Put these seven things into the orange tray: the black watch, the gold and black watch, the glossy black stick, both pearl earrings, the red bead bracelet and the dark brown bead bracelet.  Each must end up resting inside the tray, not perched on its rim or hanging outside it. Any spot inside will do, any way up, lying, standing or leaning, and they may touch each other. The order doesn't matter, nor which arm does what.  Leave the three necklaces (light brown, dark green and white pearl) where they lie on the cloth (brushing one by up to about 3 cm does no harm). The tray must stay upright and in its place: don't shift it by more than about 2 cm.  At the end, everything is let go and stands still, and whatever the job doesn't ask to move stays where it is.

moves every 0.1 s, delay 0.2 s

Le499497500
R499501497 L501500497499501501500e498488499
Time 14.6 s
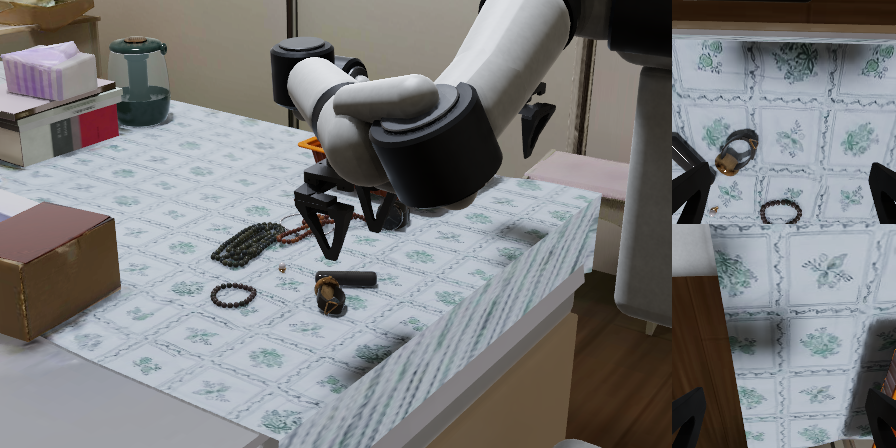C523 R557622601499600505420496560090e633535610 L505625522503600500444502417089e519565439

R499501497 L500499494499503502500e496476498
R499500498 L498498489498504503500e495464496
R500500498 L498496484498504503500e497455496
L498494478498503503500e501447495
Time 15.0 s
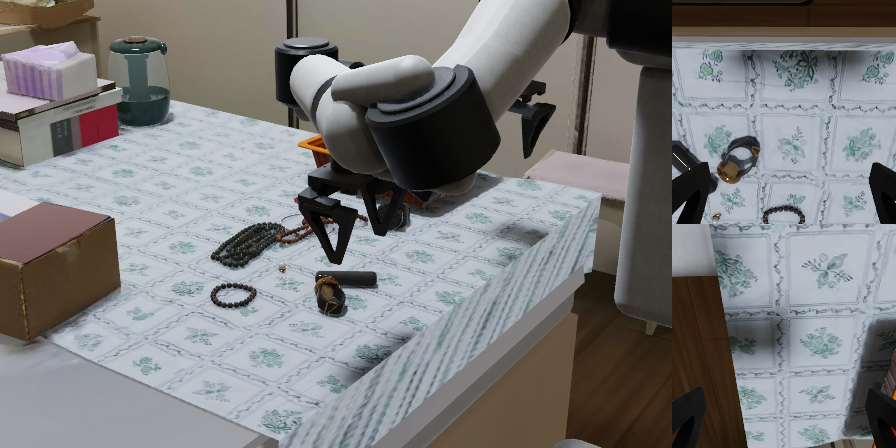C523 R557622601499600505420496560090e633535610 L507625520504600500442502419089e518558438

L497492472498502503500e506442495
L497490467498501502500e512440495
L497487464498499502500e518441495
L496484464499497502500e524444496
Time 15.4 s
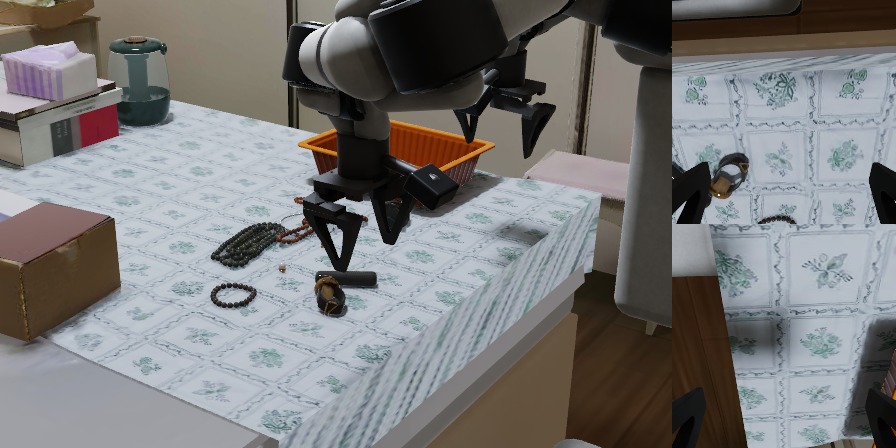C523 R557622601499600505420496560090e633535610 L508624510504600498438501421089e521539436

L496482466500497503500e527450496
L498483469501496502500e529457497
L502486474501496501500e527466497
L499487482501496502500e522475498
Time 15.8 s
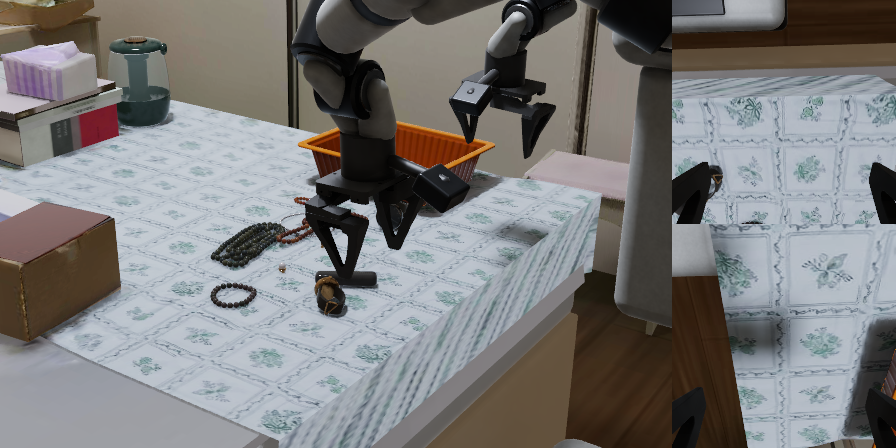C523 R557622601499600505420496560090e633535610 L510619497505600499442502419089e529520435

L498491489501498502500e515485499
L497495495e507493499
L497497498
L498499499
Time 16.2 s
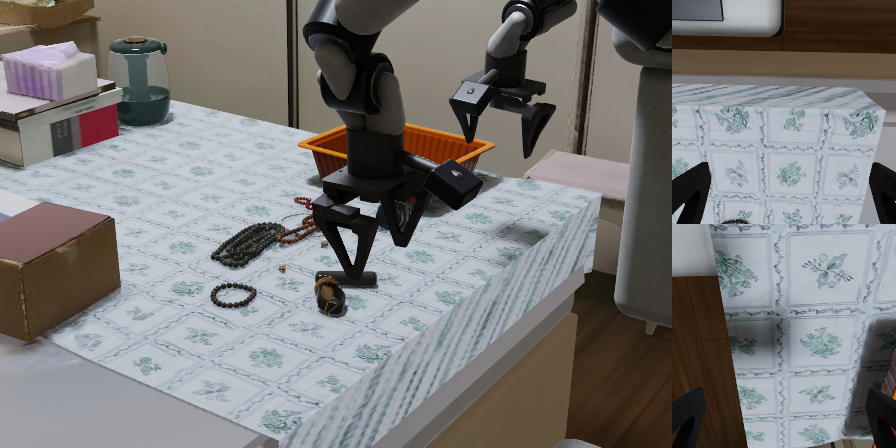C523 R557622601499600505420496560090e633535610 L511616492504600500444502417089e535513434

L498499499
L498499499
L498499499
L498499499
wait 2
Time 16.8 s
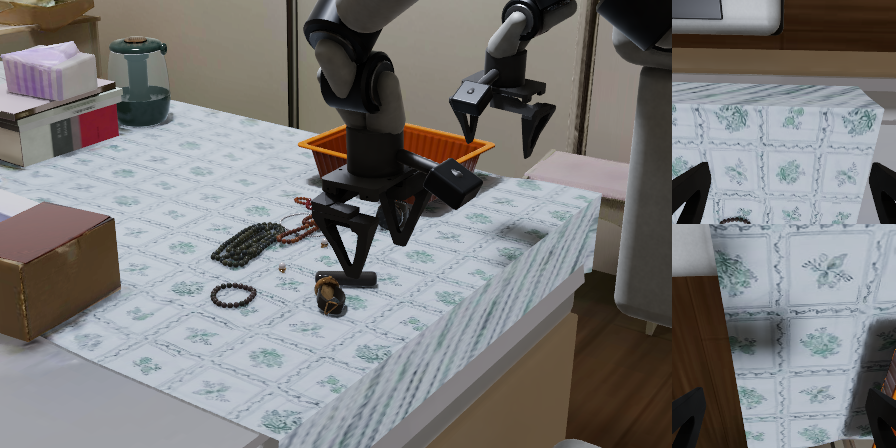C523 R557622601499600505420496560090e633535610 L510616492503600500444502417089e536512434

hold
hold
R494501497500497500460
R490503493500495500460
R483505487501487500463
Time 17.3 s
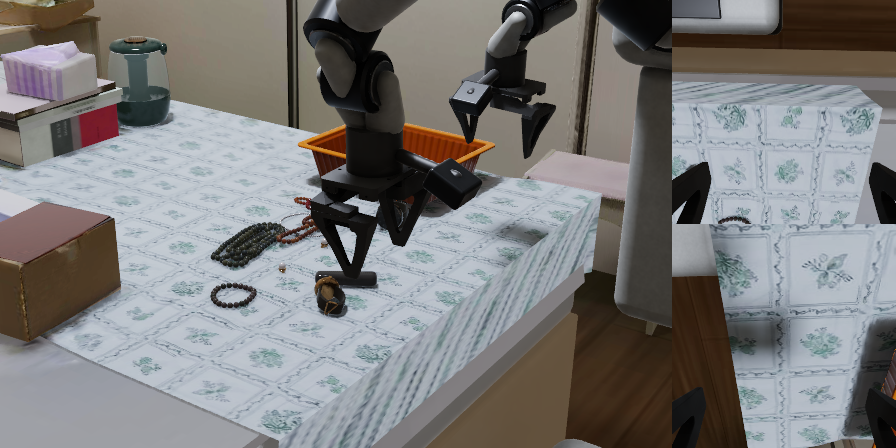C523 R557622601499600505420496560075e632535611 L510616492503600500444502417089e536512434

R479506487501482500484
R478505487501480500500e479496500
R479504488502480500500e479494500
R478502489502480501500
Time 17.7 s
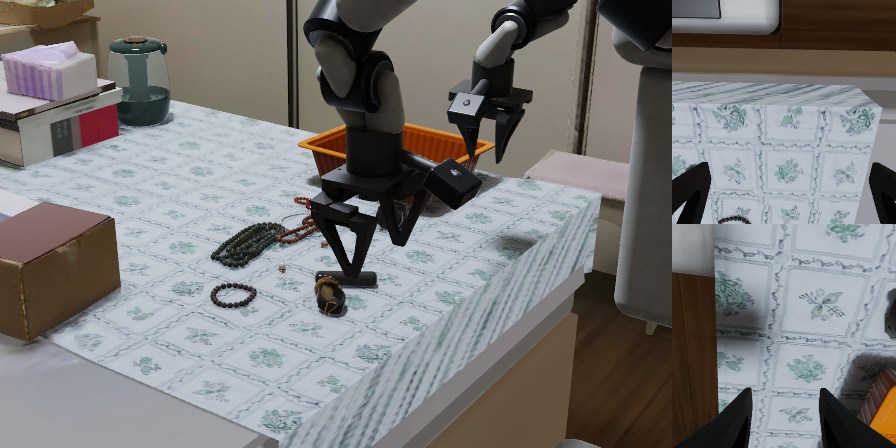C523 R551625595499600505409497541037e627537611 L510616492503600500444502417089e536512434

R476501490502479502500
R482505490502480500500
R484506489502480499500
R482504489502480500500
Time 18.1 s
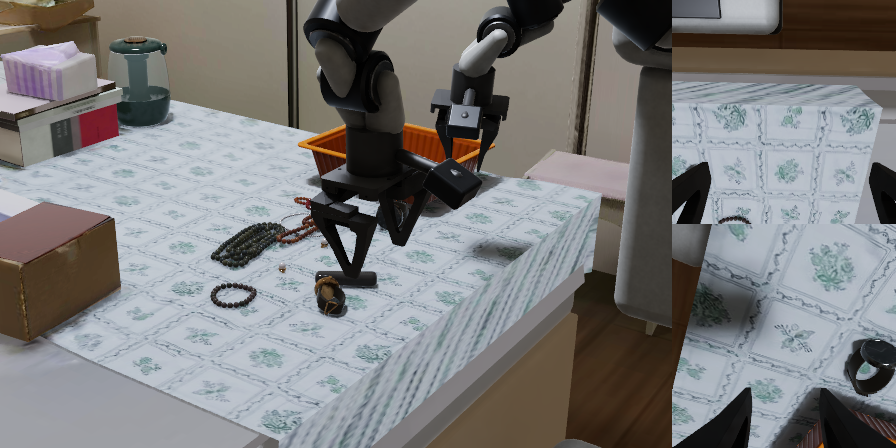C523 R543627590496600506401495514038e620536611 L510616492503600500444502417089e536512434

R482504490502480500500
R484505490502480500500
R484505490502480499500
R484504490502480499500
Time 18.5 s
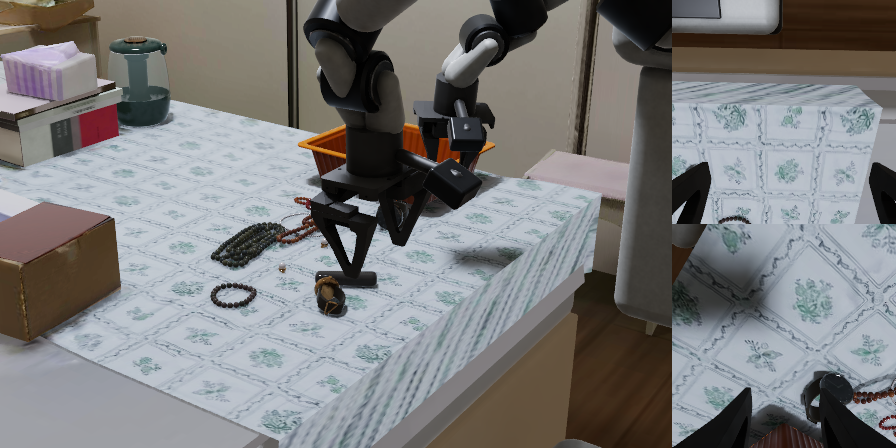C523 R536629586494600506401495486038e614538611 L510616492503600500444502417089e536512434

R483504491502481500500
R483504491502480500500
R482503492502480501500
R481503491503480501500
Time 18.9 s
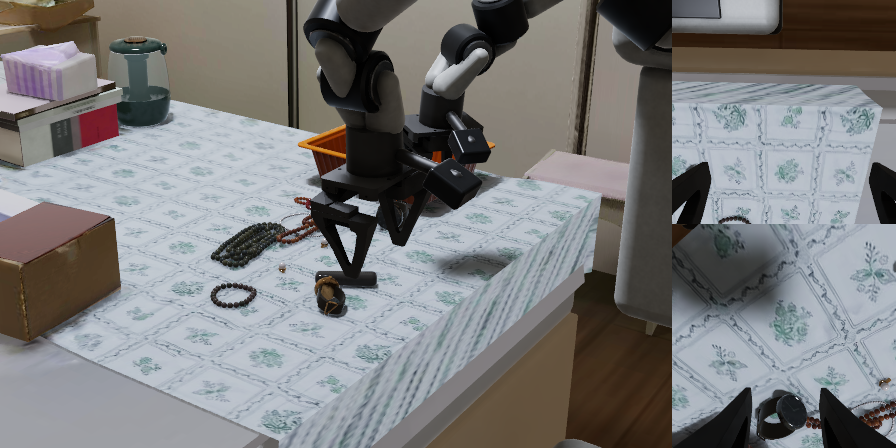C523 R531631581493600506409496459038e608540611 L510616492503600500444502417089e536512434

R481503490502480501500
R480503490502480501500
R480503491502481501500
R481503489502480501500
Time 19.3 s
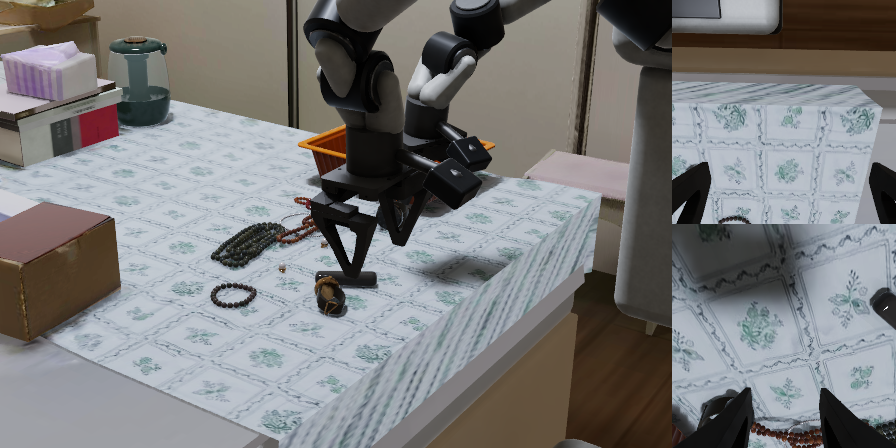C523 R525633577492599506424498435038e601542610 L510616492503600500444502417089e536512434

R480503488501480501500
R480504488501480501500
R479505488501480501500
R480506486501480500500
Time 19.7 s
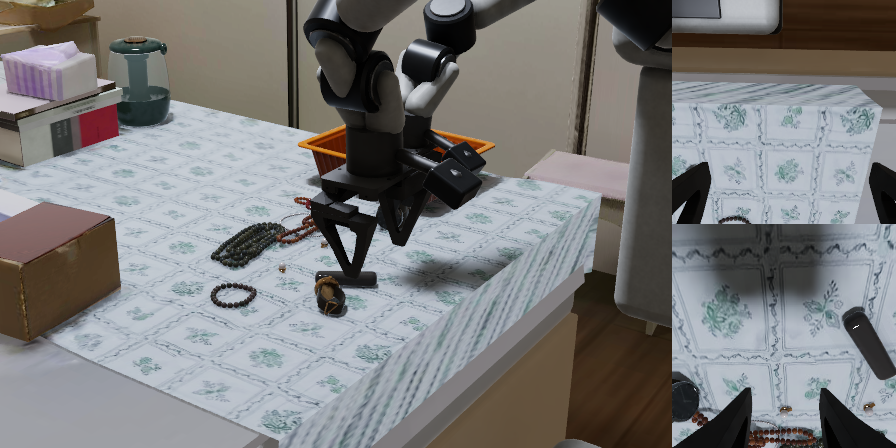C523 R518635573490599506444500417038e593545607 L510616492503600500444502417089e536512434

R480506485501480500500
R480508485501480501500
R481509485500480501500
R488506490500489500500
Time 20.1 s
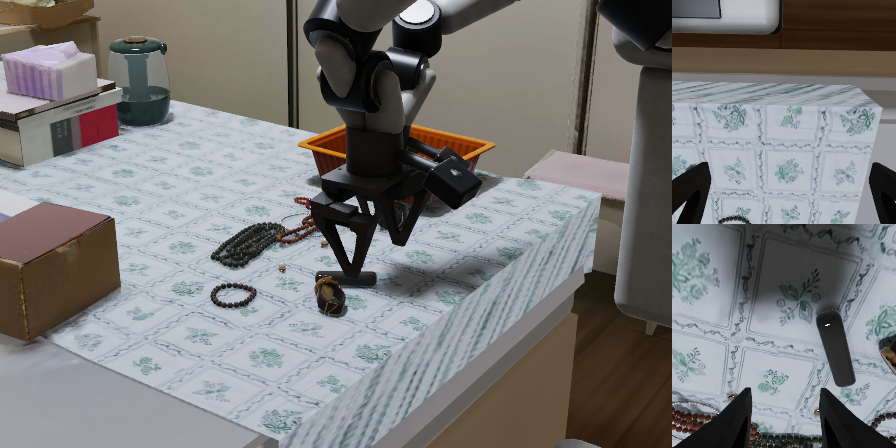C523 R511637569488599505470502405038e585547603 L510616492503600500444502417089e536512434

R490505490500491500500
R490507492500489500500
R489508492500489500500
R491506492500492500500
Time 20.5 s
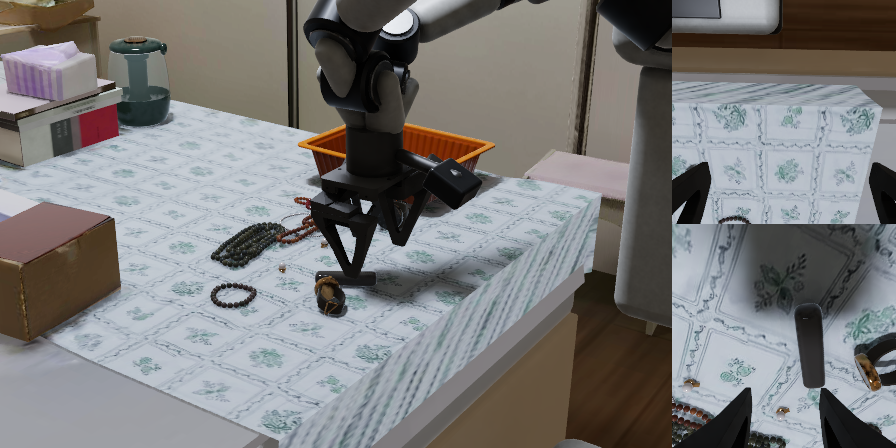C523 R506640565488599504487502401038e578550600 L510616492503600500444502417089e536512434

R493505494500495500500
R495506496500497500500
R497506497500498500500
R497506497499498500500
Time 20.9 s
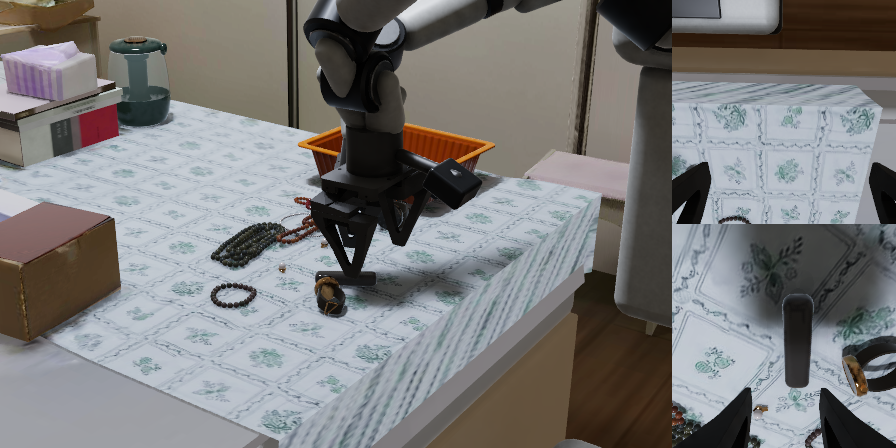C523 R504642563487599504495503400038e575552597 L510616492503600500444502417089e536512434

R497506498499497500500
R497506498
R498504498500498499500
R498502498
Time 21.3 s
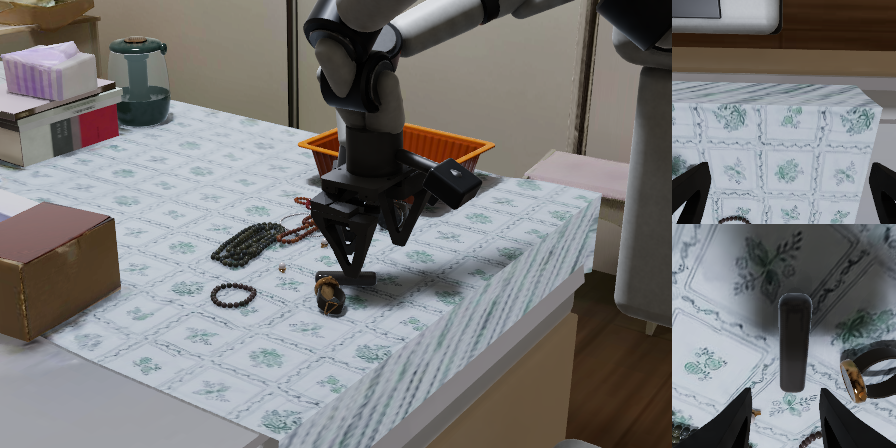C523 R503644563487599503498503400038e573553596 L510616492503600500444502417089e536512434

R498500499
hold
hold
hold
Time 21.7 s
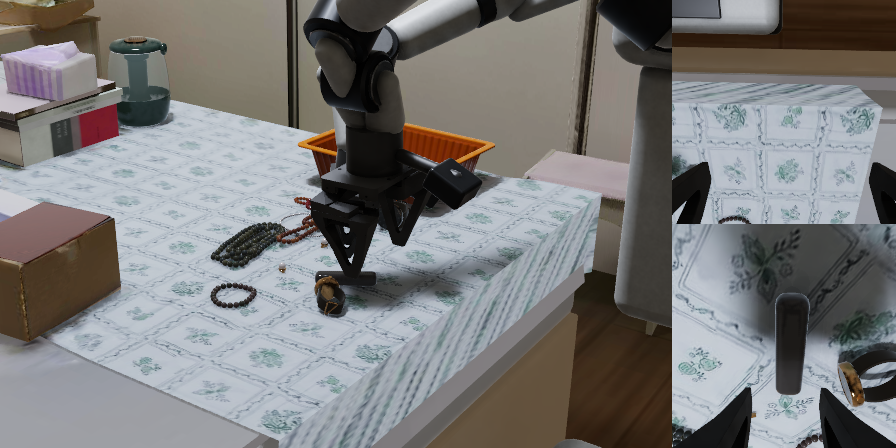C523 R503644562488599503499503400038e573554595 L510616492503600500444502417089e536512434

R500506500
R501510499
R503517498
R502520497
R501521498
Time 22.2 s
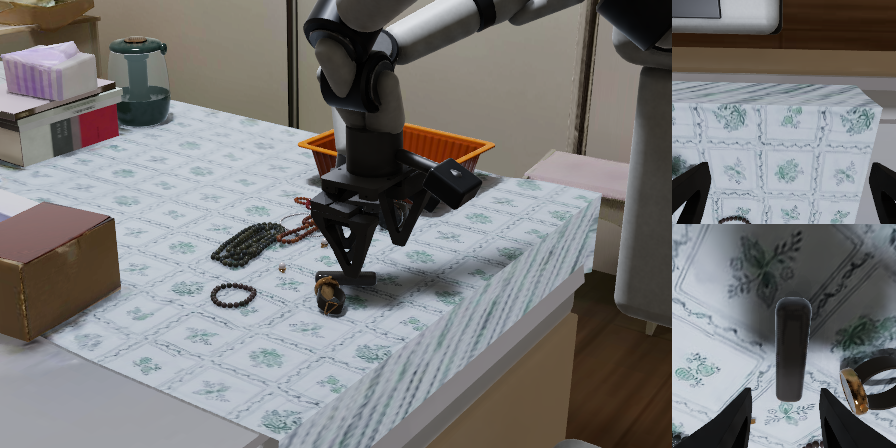C523 R503647562488599503499503400038e572556594 L510616492503600500444502417089e536512434

R501518498
R500512499
R500508499
R499505500500501501463
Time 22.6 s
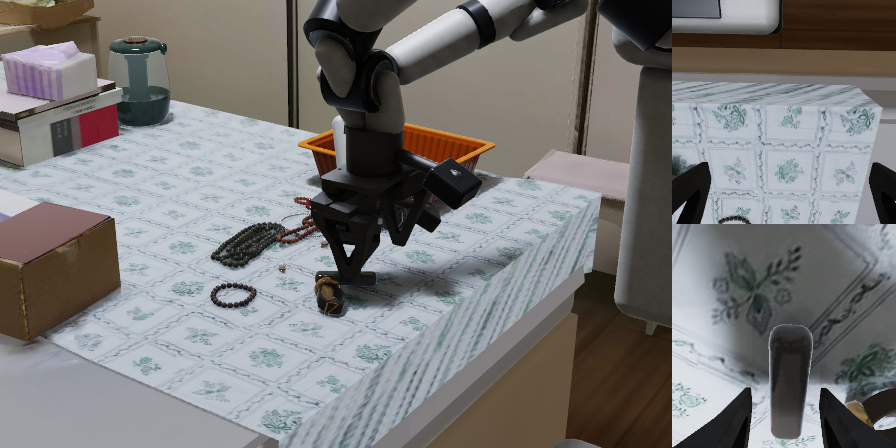C523 R503654562488599503499502400038e572560593 L510616492503600500444502417089e536512434

R499503499500501501463
R500501499500500500477
R501502500500500500481
R501502500500500500481
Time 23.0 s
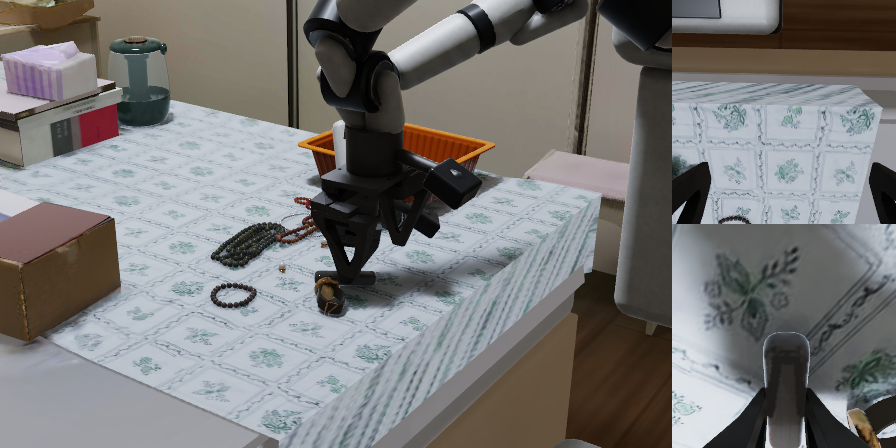C523 R503655562487599502499502400020e572560593 L510616492503600500444502417089e536512434

R501502500501500500481
R501495500
R501489500
R500475502500505499490
R496462506500509499490
R490457515500515499490
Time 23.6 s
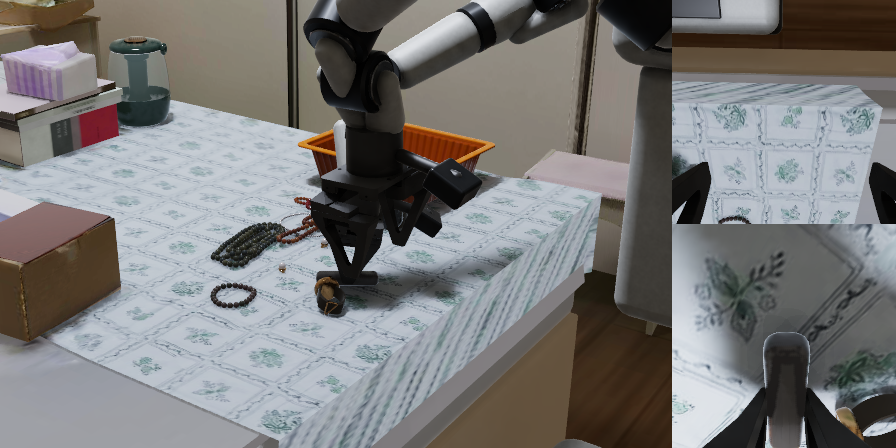C523 R504652560489599502498501400020e572558593 L510616492503600500444502417089e536512434

R486457519499519499490
R486461521500521499490
R486465523500521498490
R484467523499520498490
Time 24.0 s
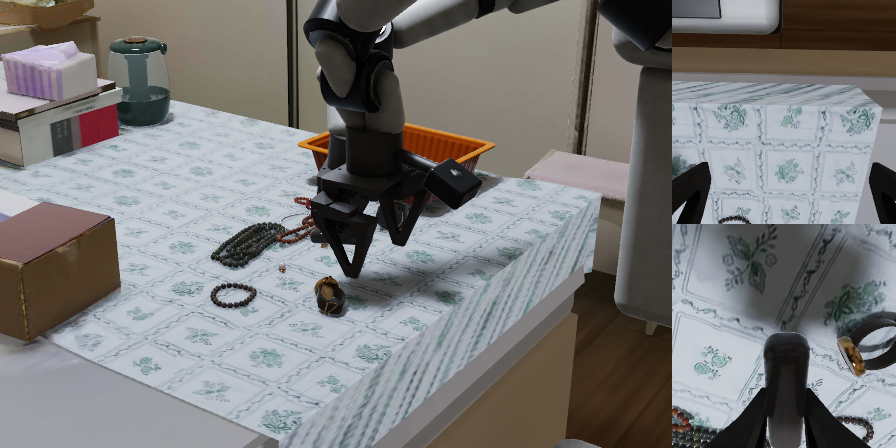C523 R500637564492600502474500403020e573550596 L510616492503600500444502417089e536512434

R483468525499520498490
R483469526500521498490
R483469525500521498490
R482468525499520498490
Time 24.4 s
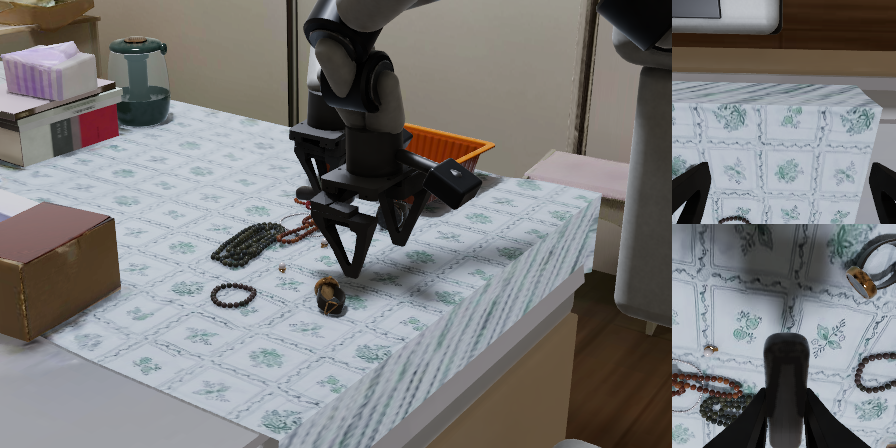C523 R495625572496600501449499414020e573545596 L510616492503600500444502417089e536512434

R482466525499520498490
R484470520499516498490
R486474513499512499490
R491485506500506500490
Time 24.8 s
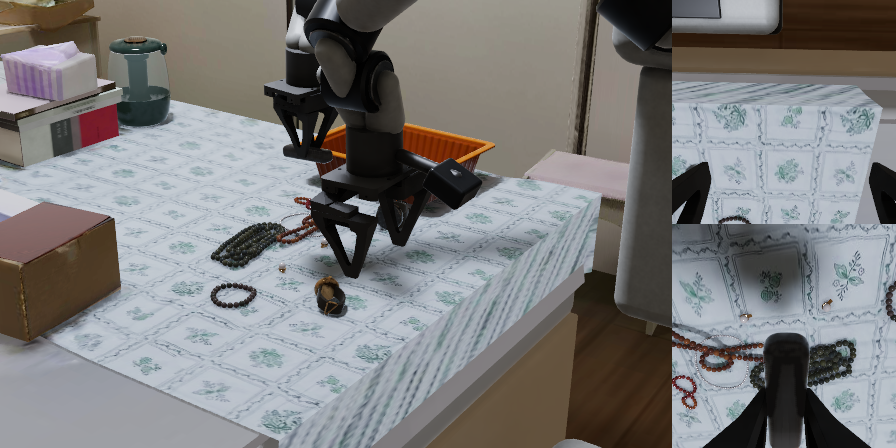C523 R488614582500600501428500431020e572541595 L510616492503600500444502417089e536512434

R496492501
R499496499
R499496500
R498495500
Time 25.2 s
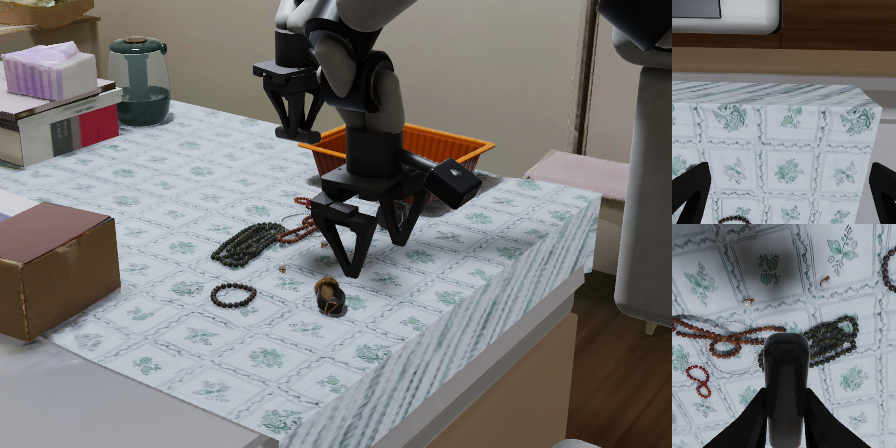C523 R487612584500600501424500435020e571539594 L510616492503600500444502417089e536512434

R499496500
R499496499
R499497500
hold
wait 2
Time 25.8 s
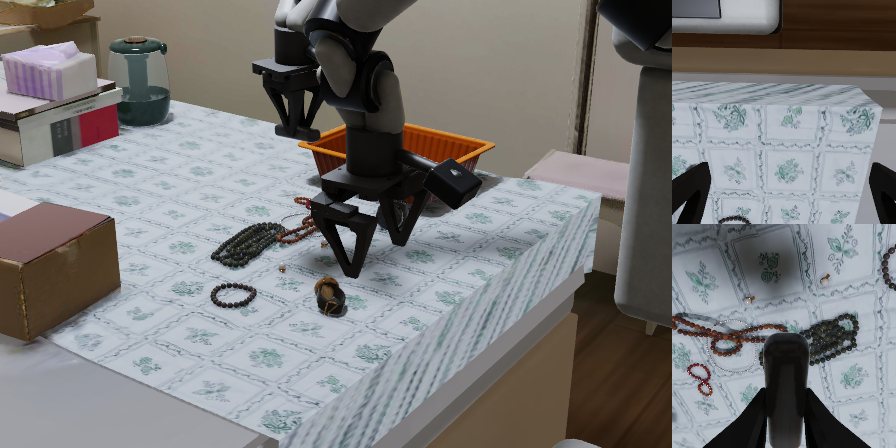C523 R486611584500600501424501435020e571539595 L510616492503600500444502417089e536512434

hold
R504501505
R508503510
R515506521500503500490
R521509531500506500490
R524511535500507501490
R523510534501508501490
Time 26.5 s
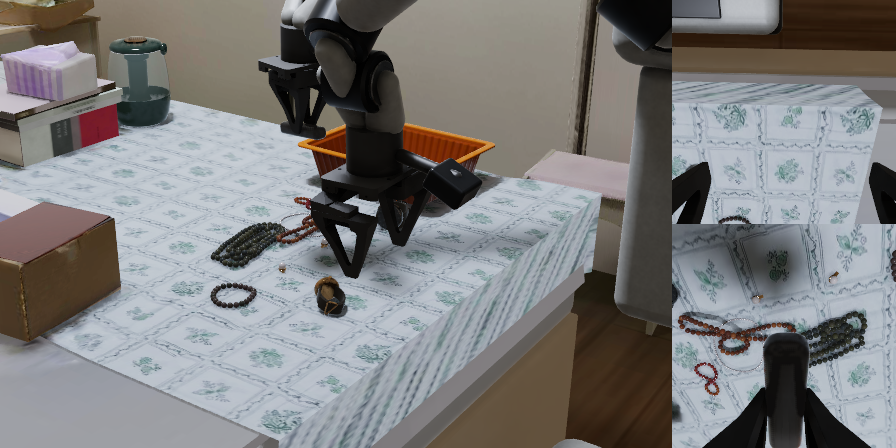C523 R491612589500600501422501437020e575539597 L510616492503600500444502417089e536512434

R523510533501508501490
R523510532500508501490
R523510533500508502490
R524511533500508501490
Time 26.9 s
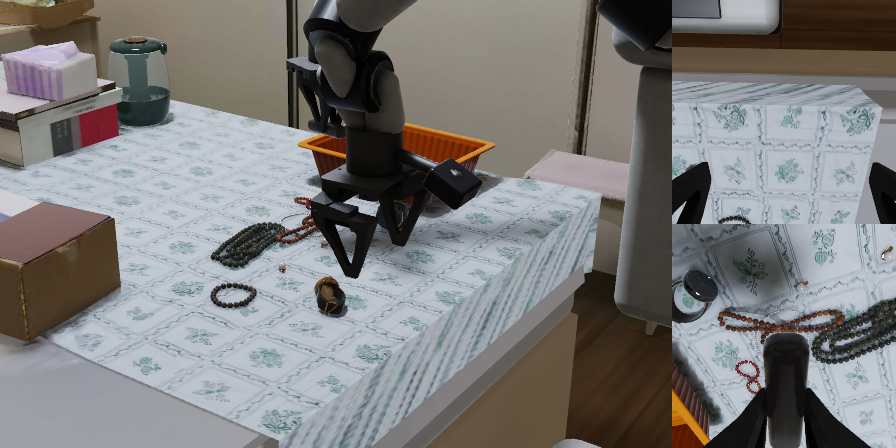C523 R499615602499600502416500445020e583537603 L510616492503600500444502417089e536512434

R524511533501508501490
R524512533501509501490
R525513532501509501490
R525513533501509501490
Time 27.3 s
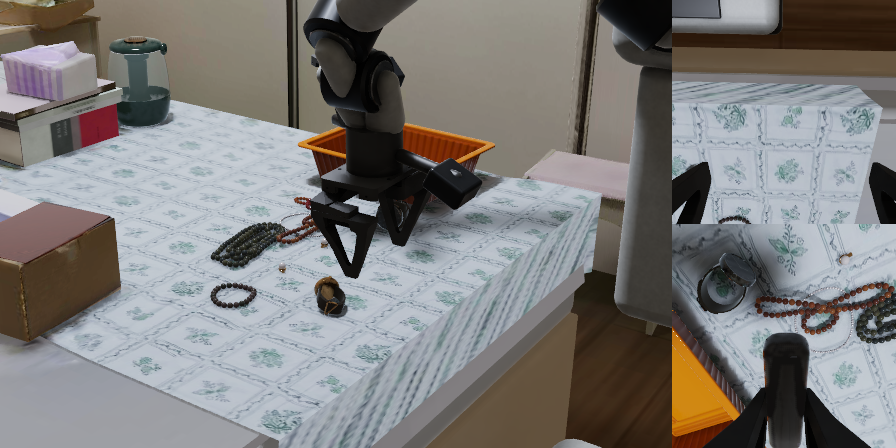C523 R506617614497600503411498455020e591536607 L510616492503600500444502417089e536512434

R525514533501508501490
R525514533501508501490
R525517532501508500490
R525519532501509500490
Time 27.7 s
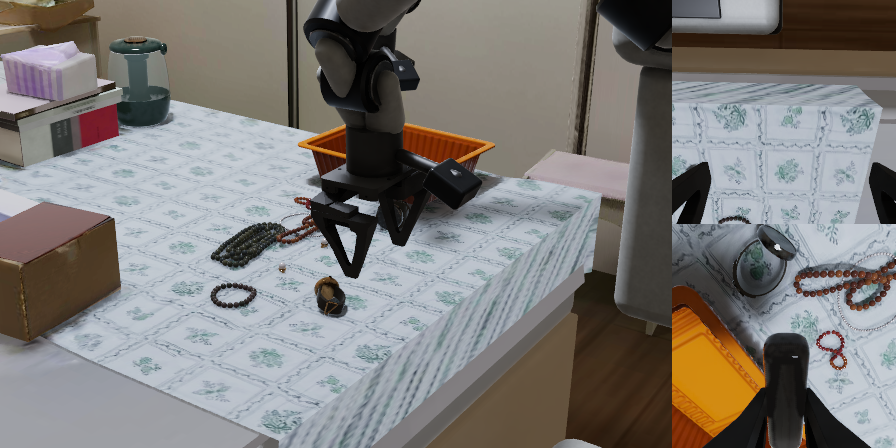C523 R514620625495600504406497465020e597537609 L510616492503600500444502417089e536512434

R524523531501509501490
R524525531502508501490
R523529528502508500490
R520531525501508500490
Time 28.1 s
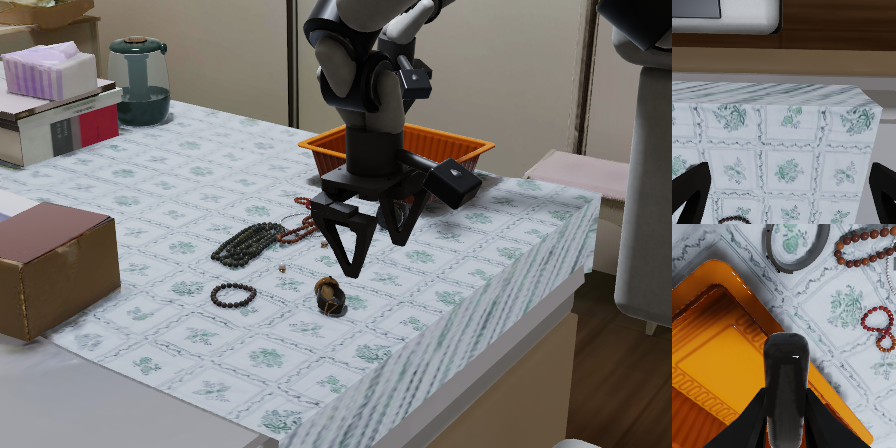C523 R522627636494600506403495475020e601539610 L510616492503600500444502417089e536512434

R517535520501507500490
R514535516501506501490
R509525509500504501490
R504521503
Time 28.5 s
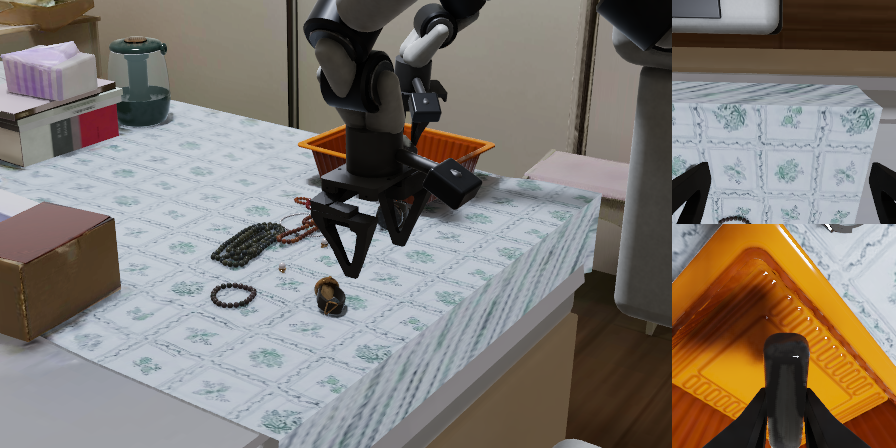C523 R529639645495600508401496486020e602544611 L510616492503600500444502417089e536512434

R501520503500501500490
R502519503
R504520500500501500490
R503515500
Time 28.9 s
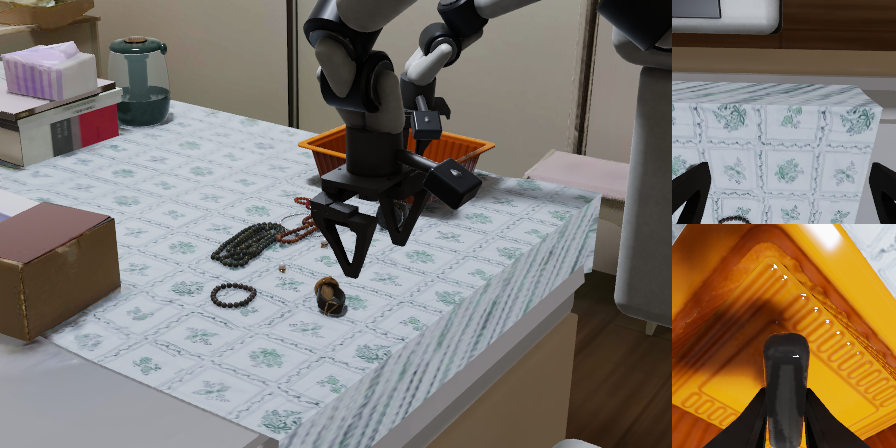C523 R530645647495600508401496489020e601548611 L510616492503600500444502417089e536512434

R501511501
R501510502
R501510501
R501510499
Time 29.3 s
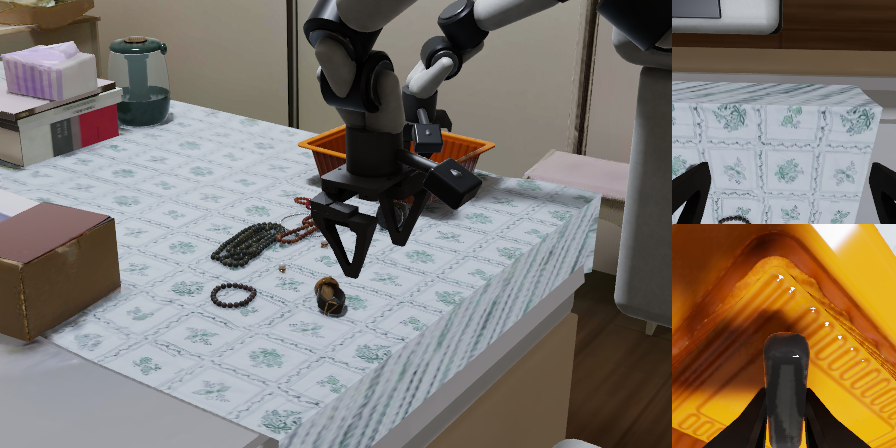C523 R530649647494600508401495489020e600551611 L510616492503600500444502417089e536512434

R501509499
R501509500
R502508500
R502506500500499500514
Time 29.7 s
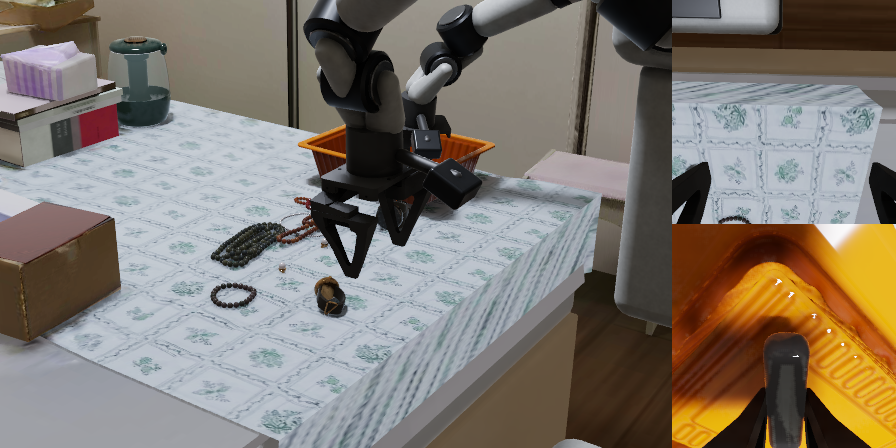C523 R530651647494600508401495490020e599552610 L510616492503600500444502417089e536512434

R502504500500499500513
R501503499500499500511
R501504499
R502504499
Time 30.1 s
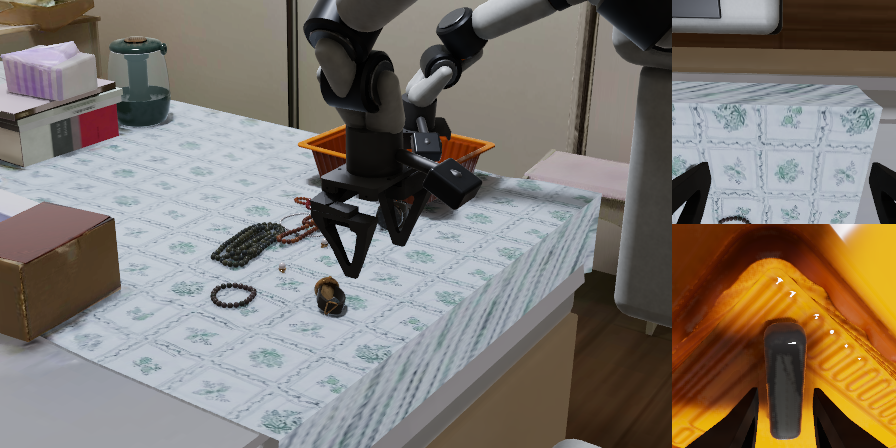C523 R530652647495600508401495490031e599553610 L510616492503600500444502417089e536512434

R502503499
R501502499
hold
hold
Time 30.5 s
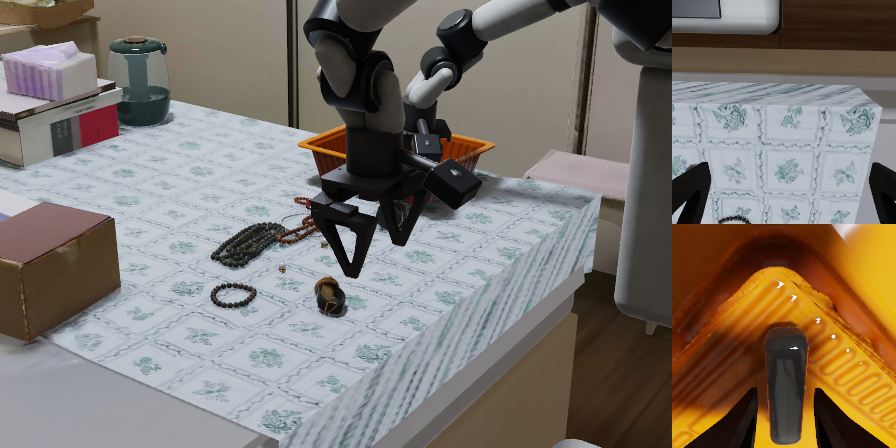C523 R530653647494600508401495489031e599552611 L510616492503600500444502417089e536512434

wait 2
R500494500
R500487500
R499476496500502500500
R499465497500505500500
R497463494500510500536
R496465490499514499536
R495474479498516498523
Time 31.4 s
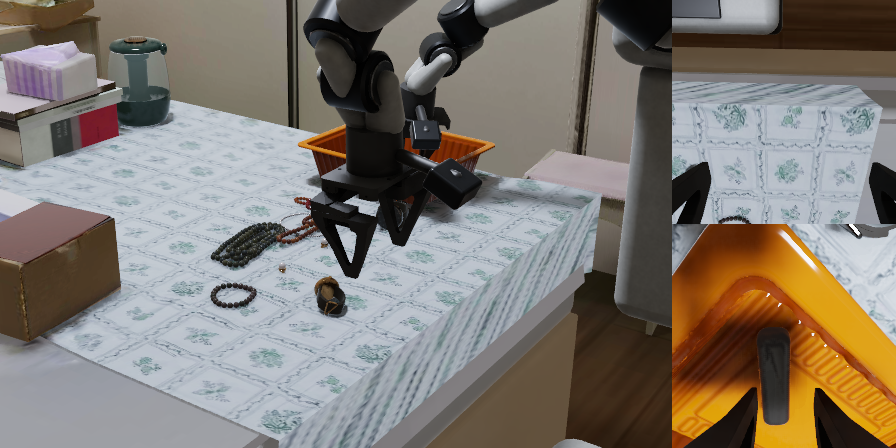C523 R529643643494600507400494494044e602547611 L510616492503600500444502417089e536512434

R494480474498517498505
R493488470498517498500
R493493469497517498500
R492498467497517499500
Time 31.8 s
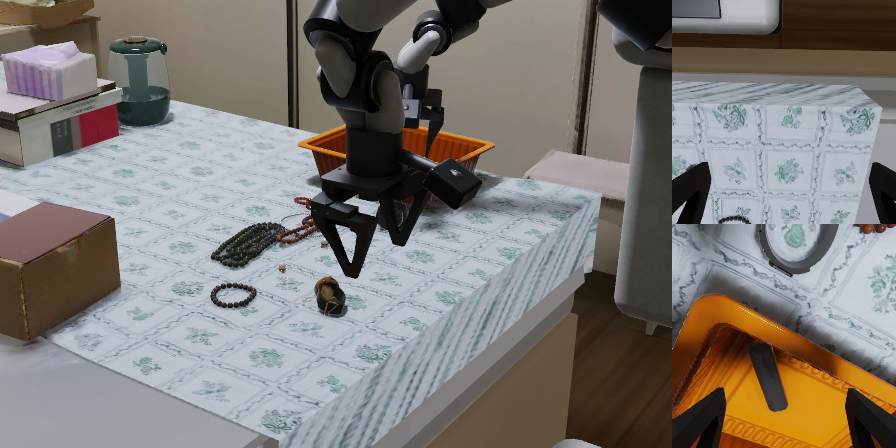C523 R525635633496600506402496517067e604542611 L510616492503600500444502417089e536512434

R491500466497515499500
R493500474497509499500
R495503481498507499500
R496505484499508499500
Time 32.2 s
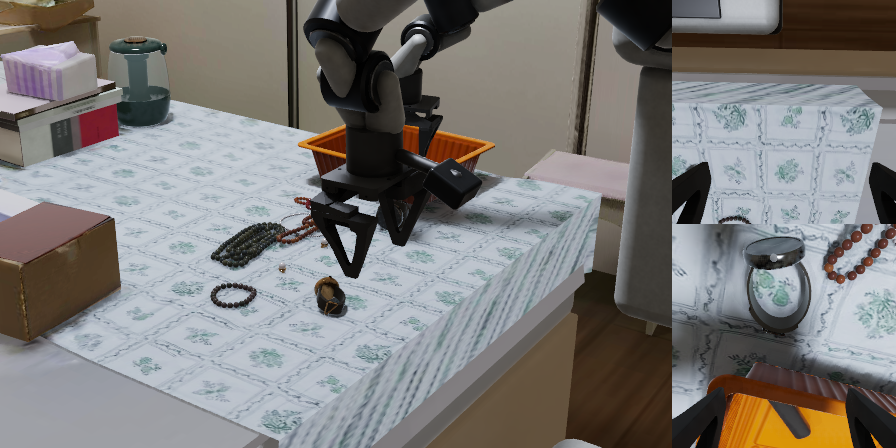C523 R522635622498600503407497536067e602542611 L510616492503600500444502417089e536512434

R496506481498507499500
R496507480497505499500
R499505487498504499500
R500506492499503500500
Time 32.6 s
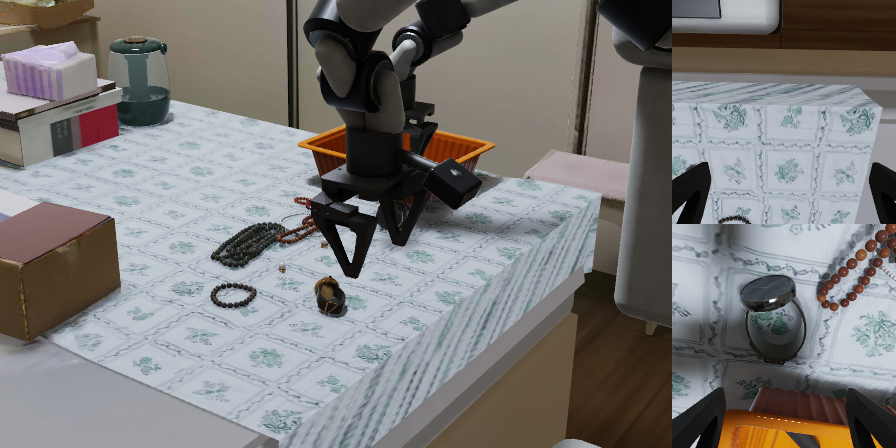C523 R521637617499600502410499544067e600544610 L510616492503600500444502417089e536512434

R500506494499503500500
R500507493
R500506494
R500506495499502499500
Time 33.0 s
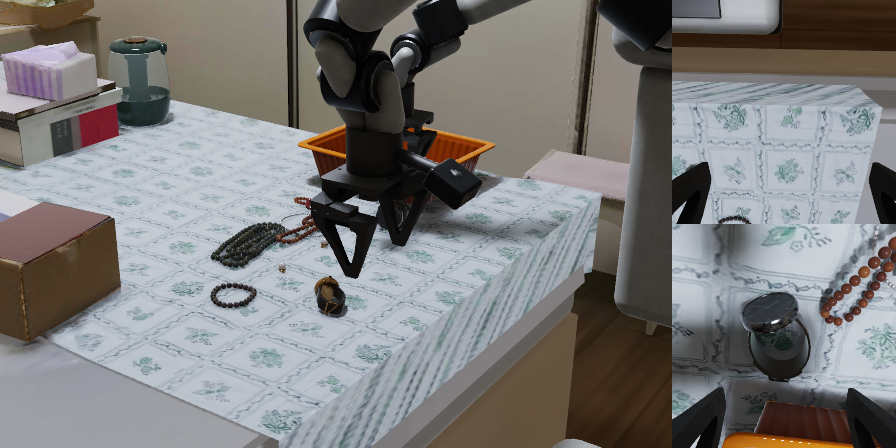C523 R521639615499600502411499546067e599546610 L510616492503600500444502417089e536512434

R501506497499503499500
R500506497
R501504498
R501501499
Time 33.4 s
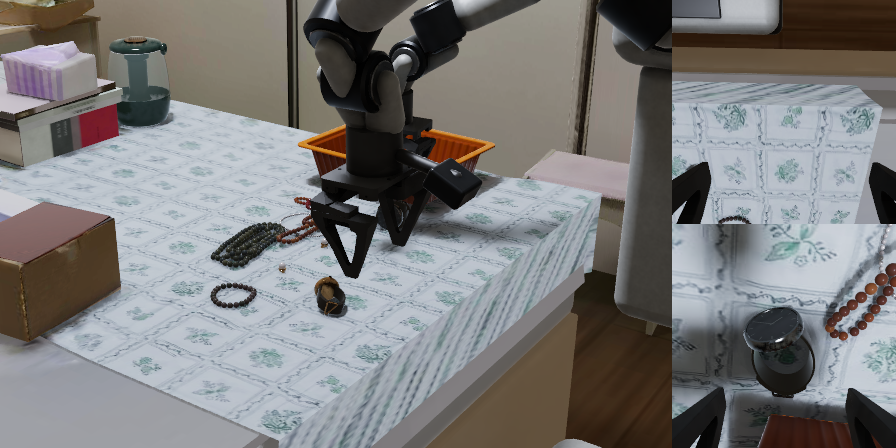C523 R520641614500600501412499547067e598547610 L510616492503600500444502417089e536512434

hold
hold
R502505501
R503510503
R503520502
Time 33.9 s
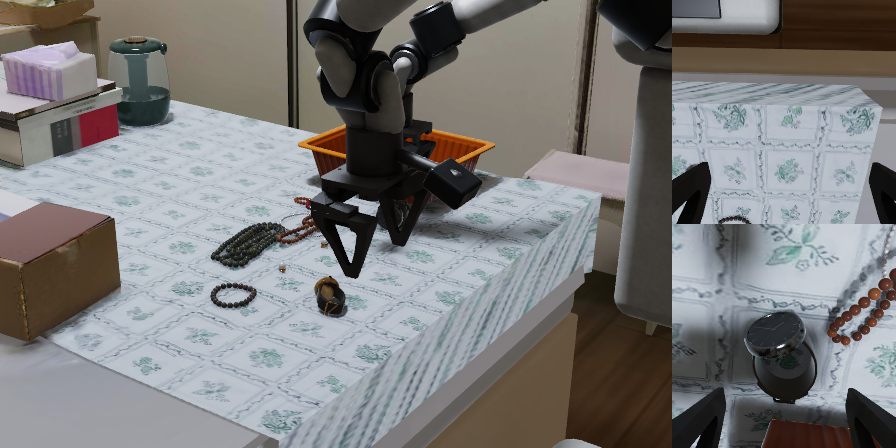C523 R520642614500600501412499547067e597549609 L510616492503600500444502417089e536512434

R501525500
R499524497
R498519497
R498512499
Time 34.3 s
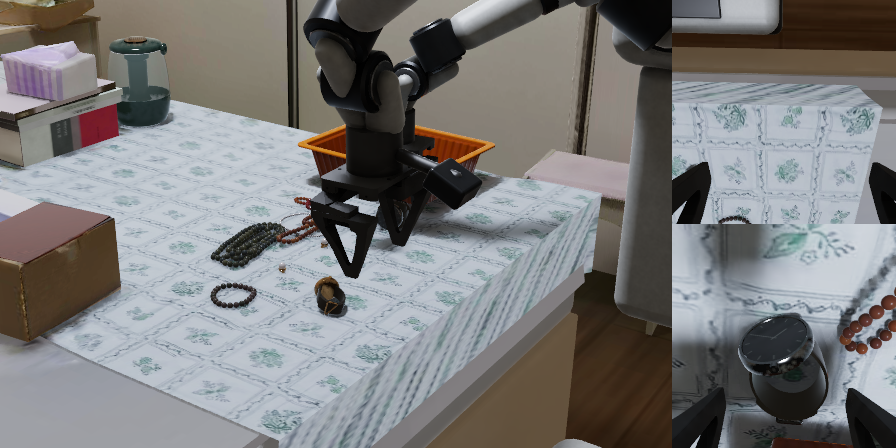C523 R522651614501600501413500549067e596552609 L510616492503600500444502417089e536512434

R498508500
R498504500500500501460
R498501500500500501460
R498500500500500500460
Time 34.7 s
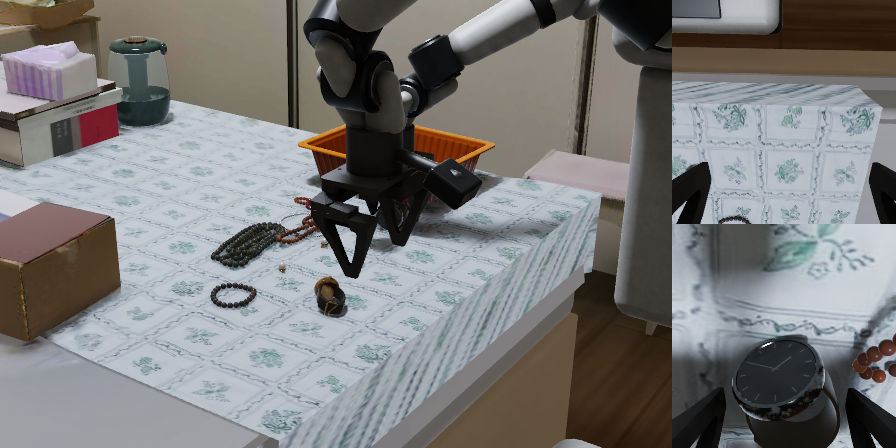C523 R522655614501600500413500549054e595555608 L510616492503600500444502417089e536512434

R499499500500500500460
R499499500500500500460
R500499500500500500460
R500494501
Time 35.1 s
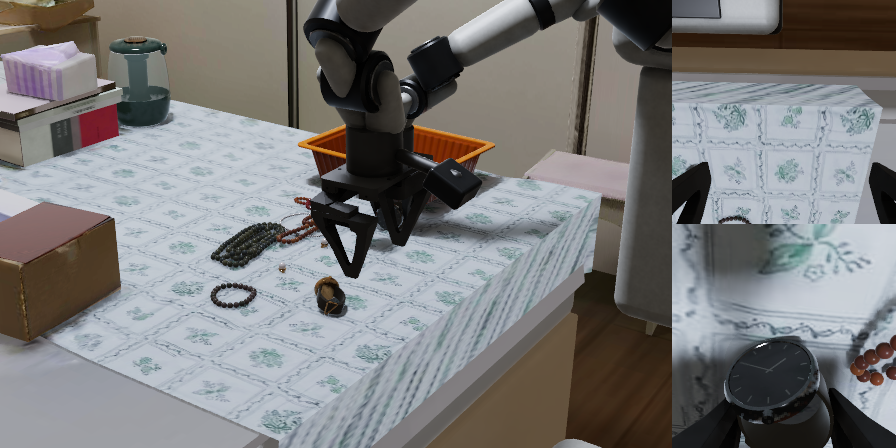C523 R521655614500600500413500549046e595555608 L510616492503600500444502417089e536512434

R500488501
R499474500
R501462503
R502463505
R503470504
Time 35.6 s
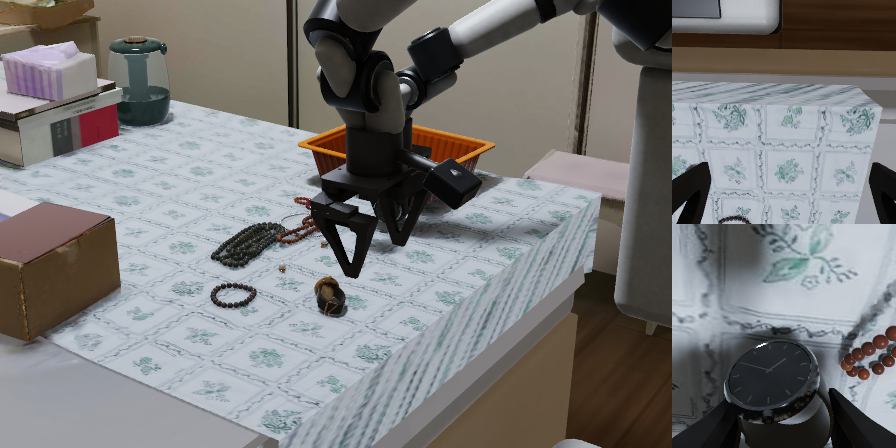C523 R520647613499600500412499548046e596552609 L510616492503600500444502417089e536512434

R504484502
R503493501
R504499501
R504500500
